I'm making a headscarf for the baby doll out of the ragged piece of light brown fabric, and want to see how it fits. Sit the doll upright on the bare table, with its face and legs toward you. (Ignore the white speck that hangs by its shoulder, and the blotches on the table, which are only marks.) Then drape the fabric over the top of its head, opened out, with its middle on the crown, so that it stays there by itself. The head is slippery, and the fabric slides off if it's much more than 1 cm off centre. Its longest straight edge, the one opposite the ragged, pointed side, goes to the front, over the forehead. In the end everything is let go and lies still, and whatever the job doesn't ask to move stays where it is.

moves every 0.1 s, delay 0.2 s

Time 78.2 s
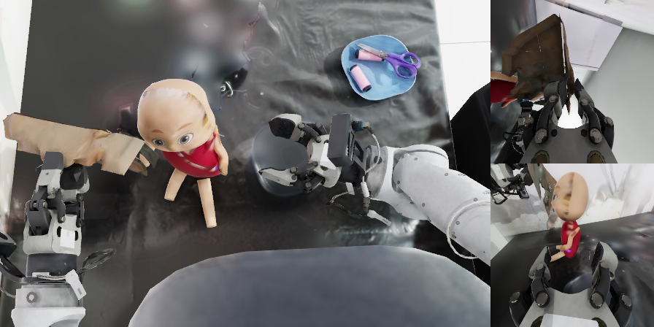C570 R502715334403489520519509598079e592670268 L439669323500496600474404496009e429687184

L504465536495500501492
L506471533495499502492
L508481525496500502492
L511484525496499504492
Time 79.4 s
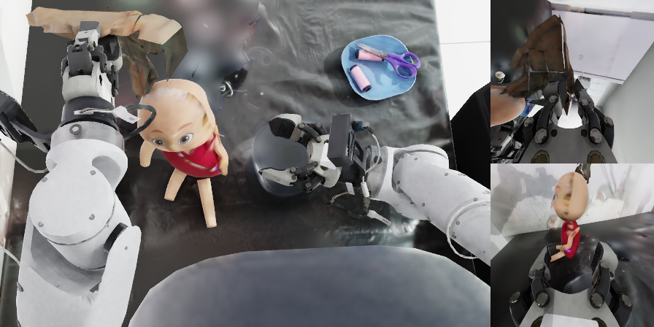C570 R502715334403489520519509598079e592670268 L452658352485522596491403521009e440694232

L525510505498495503492
L519508501499495503492
L518509500499496502492e507498505
L514506500500496501492e503498506
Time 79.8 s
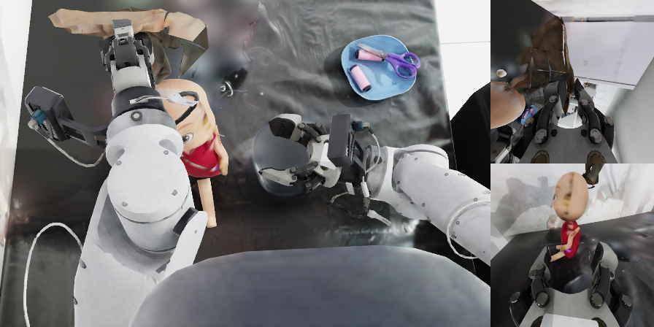C570 R502715334403489520519509598079e592670268 L462663354474525593495403524009e448693237

L511505500500498502492
L509504500500498501492
L508503500500498501492
L509503500500498501492
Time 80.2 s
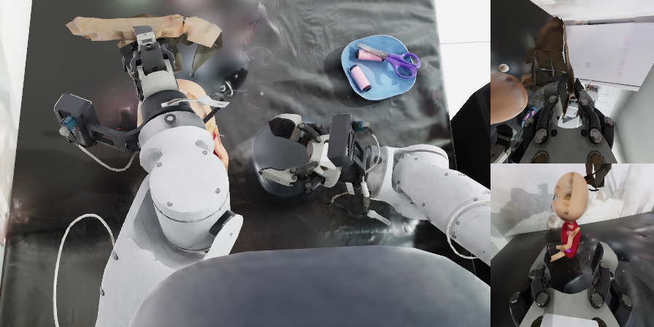C570 R502715334403489520519509598079e592670268 L466665354470524592497403524009e450692238

L508503500
L508503500500498500492e498498506
L504501500e495498507
L502499501
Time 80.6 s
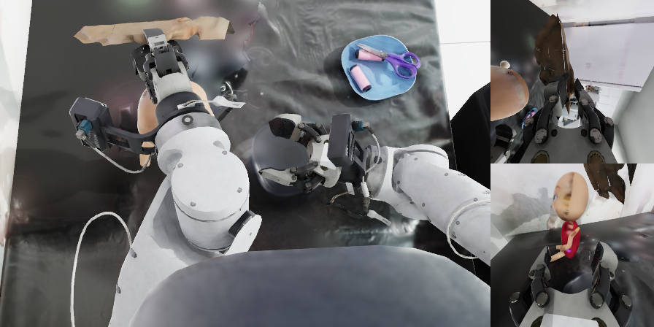C570 R502715334403489520519509598079e592670268 L469666354466524591497403525009e452692238

hold
hold
hold
hold
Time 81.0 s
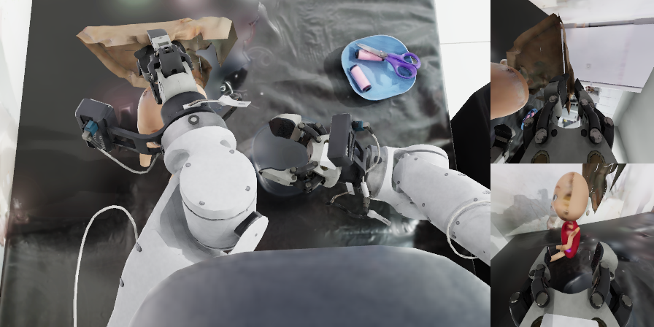C570 R502715334403489520519509598079e592670268 L469666354466524591497403524009e451691240

hold
hold
hold
hold
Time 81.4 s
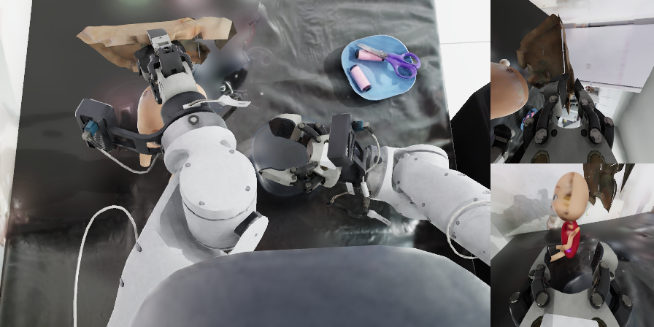C570 R502715334403489520519509598079e592670268 L469666354466524591497403524009e451691240

hold
hold
hold
hold
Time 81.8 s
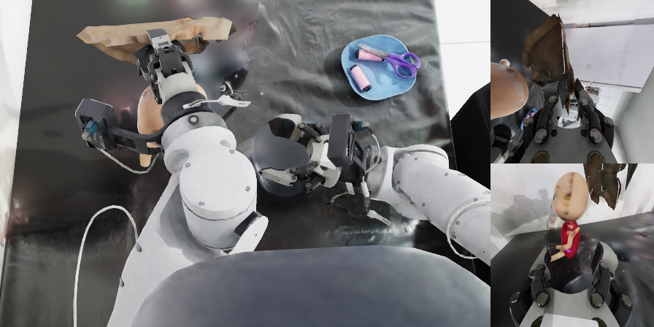C570 R502715334403489520519509598079e592670268 L469666354466524591497403524009e451691240

hold
hold
hold
hold
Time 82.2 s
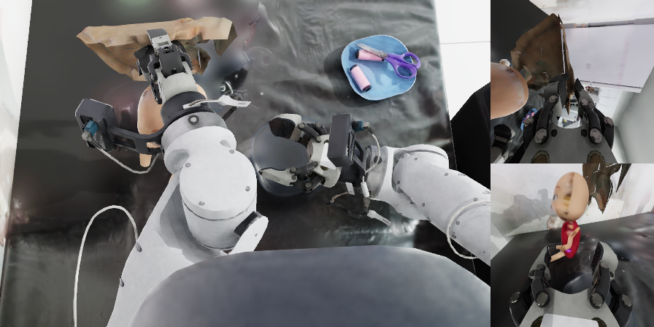C570 R502715334403489520519509598079e592670268 L469666354466524591497403524009e451691240

hold
hold
hold
hold
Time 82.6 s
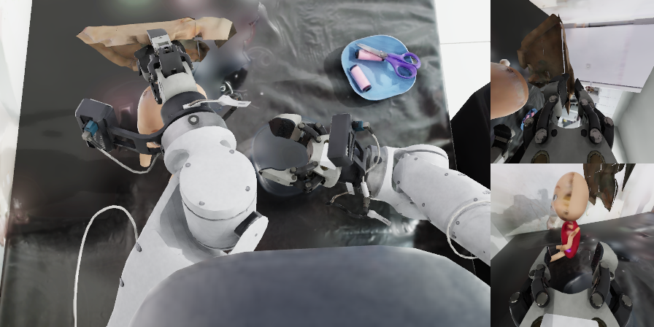C570 R502715334403489520519509598079e592670268 L469666354466524591497403524009e451691240

hold
hold
hold
hold
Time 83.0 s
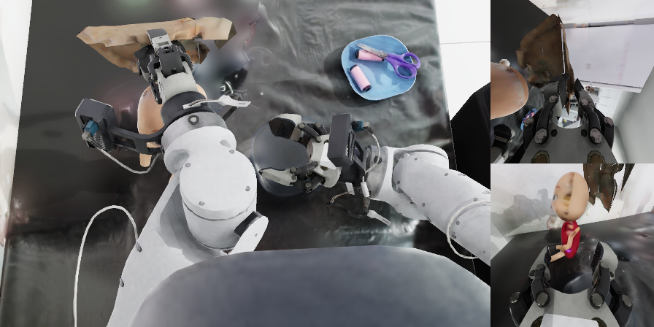C570 R502715334403489520519509598079e592670268 L469666354466524591497403524009e451691240

hold
hold
hold
hold
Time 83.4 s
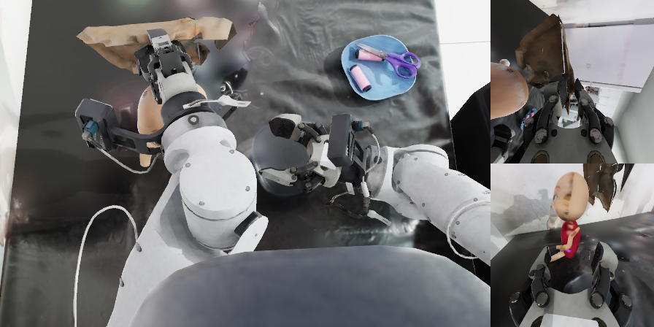C570 R502715334403489520519509598079e592670268 L469666354466524591497403524009e451691239

L502508487
L503515475501501501492
L503514479
L503515478502501500492
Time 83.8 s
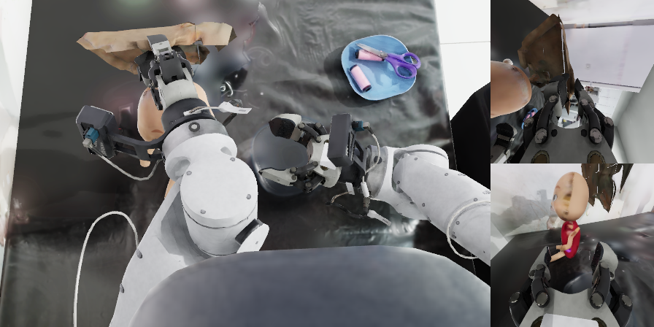C570 R502715334403489520519509598079e592670268 L470669349466523591498403523009e449693236

L504516472503501500492
L503516479
L503514480504500501492
L502515475509500501492
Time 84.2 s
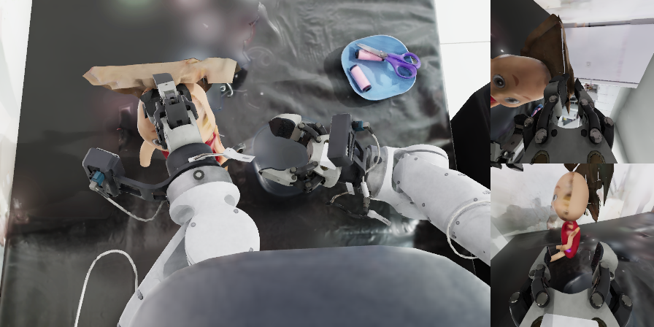C570 R502715334403489520519509598079e592670268 L471675340468520592498402521009e444695226

L504522473511501502492
L503519477512501502492
L503515486507501502492
L502512489506500502492
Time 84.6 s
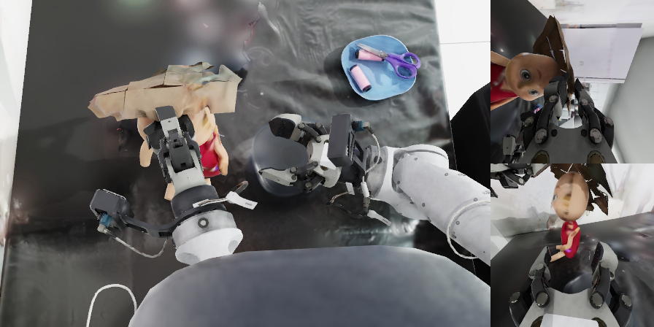C570 R502715334403489520519509598079e592670268 L471680331467503594499400503009e437696218

L501510489507500501492
L502513489506500501492
L501508493504500501492e502500490
L501507494503500501492e503500490
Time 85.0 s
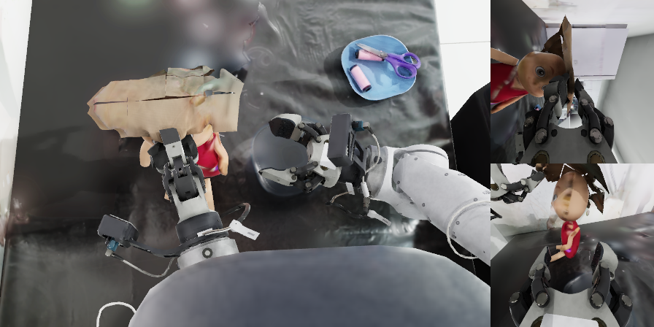C570 R502715334403489520519509598079e592670268 L472684326467492594500400492009e434696214

L500506494503500500492
L501507495503500501492
L501506495504500501492
L501507494504500501492
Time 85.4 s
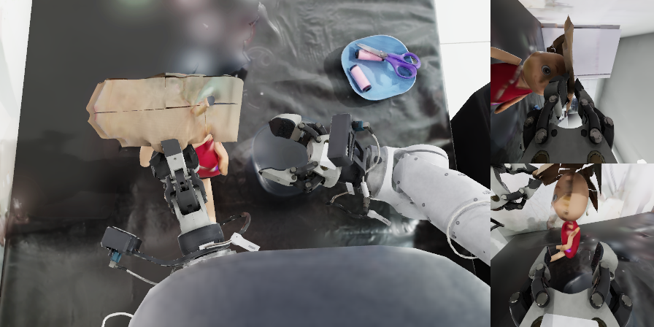C570 R502715334403489520519509598079e592670268 L472685325467487594500401487009e433696212

L500506495e504500492
L500504497e505500492
L500502499
hold
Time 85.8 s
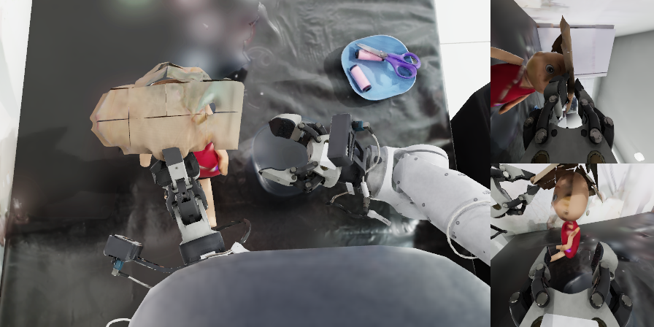C570 R502715334403489520519509598079e592670268 L472687323467484593502401483009e434696211

hold
hold
hold
hold
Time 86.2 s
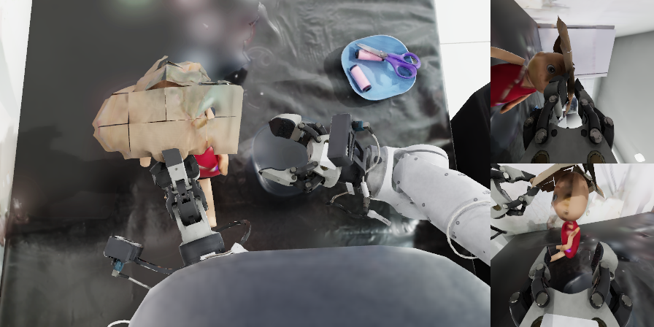C570 R502715334403489520519509598079e592670268 L472687323467484593501401483009e434696210

L502500500
L505500500
L504500500
hold
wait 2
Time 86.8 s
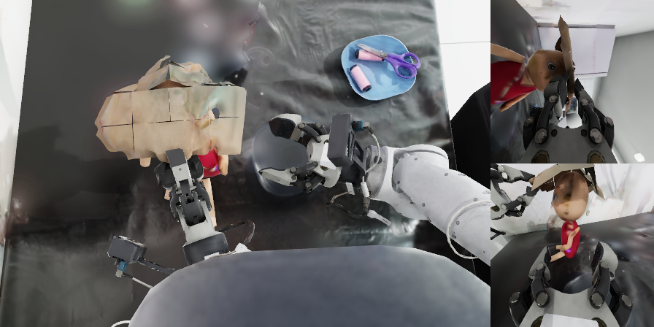C570 R502715334403489520519509598079e592670268 L473688323468484593501401483009e435696210

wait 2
L500500500501500500540
L500500500501500500540
L500500500500500500540
L500500500500500500523
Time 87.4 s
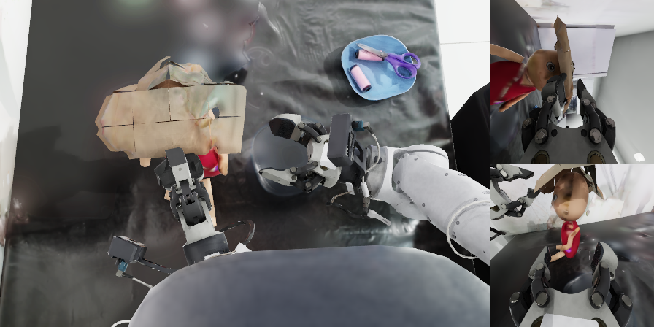C570 R502715334403489520519509598079e592670268 L473688323467483593501402483037e435696211

L500500500500500500510
hold
hold
hold
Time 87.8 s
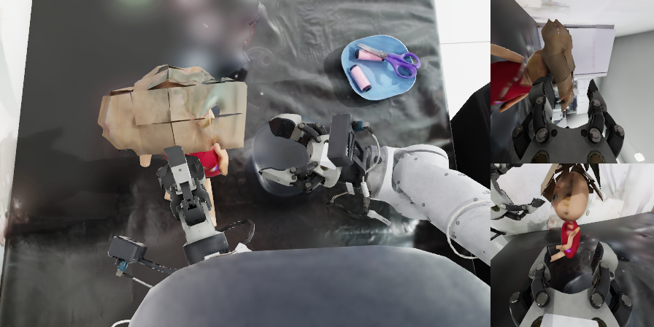C570 R502715334403489520519509598079e592670268 L473688323467483593501401483060e435696211

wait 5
L503503490501502500500
L507506480501504500500
L505507485500503501500
L502506487504503501500
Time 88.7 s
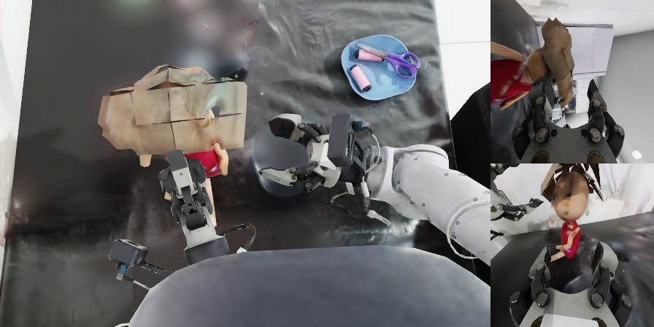C570 R502715334403489520519509598079e592670268 L475688319470482594501402482060e434695209

L500506486507504502500e494498488
L501511486505504503500e495498487
L499508492502502502500
L499505493503501502500
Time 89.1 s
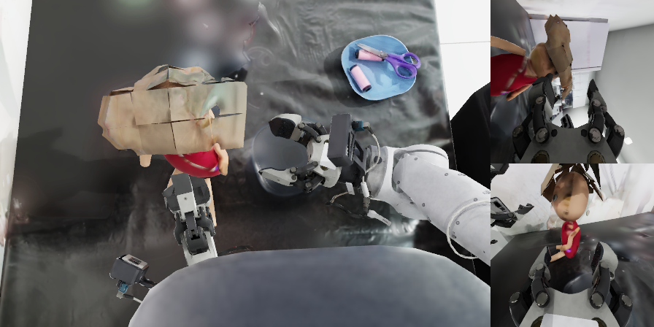C570 R502715334403489520519509598079e592670268 L476691313475474593501403474060e431695205

L500504492505502502500
L500506493504502502500
L499505493504502502500e499499494
Re500500500 L500503496e497499499
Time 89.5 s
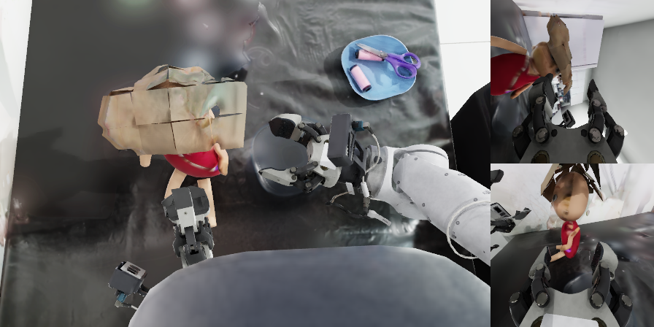C570 R502715334403489520519509598079e592670268 L476692311478468592502406467060e429694204

L499505496501501501500
L500503495503502501500
L500503495503501502500
L500502498
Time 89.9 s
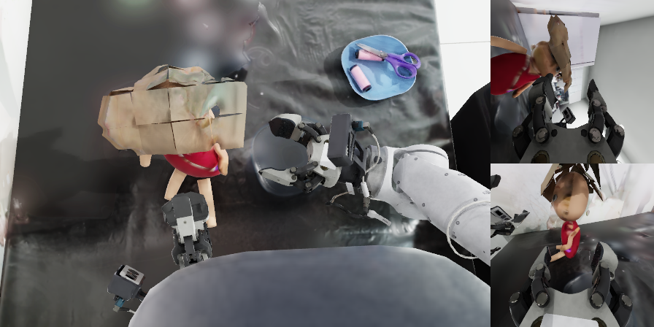C570 R502715334403489520519509598079e592670268 L476693309480465591502407464060e429694204

hold
hold
hold
hold
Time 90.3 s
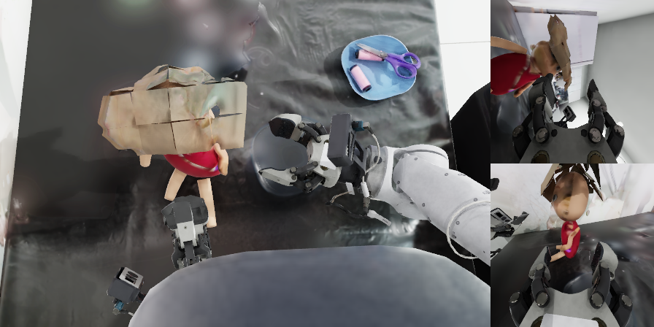C570 R502715334403489520519509598079e592670268 L476694308481463591503407463060e428694204

hold
hold
hold
hold
